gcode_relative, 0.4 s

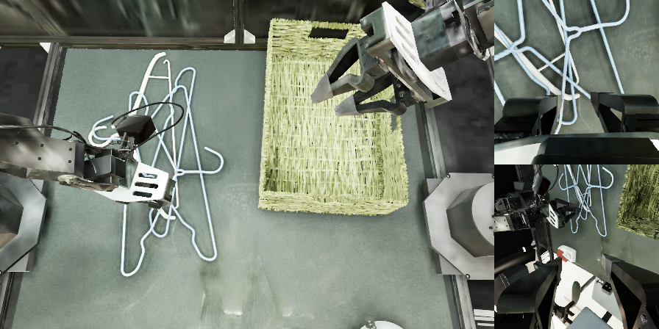R 92 -120 341, -2 68 -73, -1 -73 -68, 40. L 37 143 65, 3 -35 -94, -19 -92 34, 31. Camera -117 -18 710, 33 -1 -94, 1 -100 1

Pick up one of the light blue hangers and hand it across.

T1 G91 G1 X0.8 Y0.4 Z-1.1 A0.0 B-0.4 C-0.1 S39.9
T2 G91 G1 X4.8 Y60.2 Z-3.6 A15.5 B2.1 C11.7 S29.6
